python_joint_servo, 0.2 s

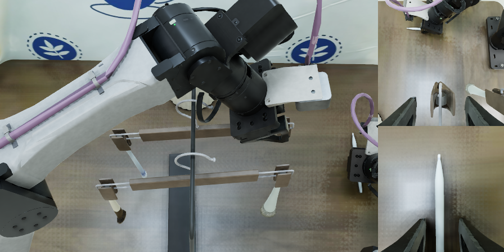R joints -19 82 21 2 -8 -13, 274 -378 14, 54 -4 -84, -6 -100 0, 30. L joints -60 116 131 -71 17 25, 205 -137 301, 1 -61 -79, -100 -1 0, 44. Camera -83 -8 808, 48 1 -88, 2 -100 0
right.servo_j([-0.324, 1.430, 0.369, 0.044, -0.138, -0.224])
right.gripper.move(0.030)
left.servo_j([-1.040, 2.031, 2.279, -1.233, 0.304, 0.428])
left.gripper.move(0.044)

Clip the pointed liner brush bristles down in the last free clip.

right.servo_j([-0.320, 1.429, 0.369, 0.033, -0.135, -0.222])
right.gripper.move(0.000)
left.servo_j([-1.042, 2.033, 2.290, -1.241, 0.303, 0.426])
left.gripper.move(0.033)
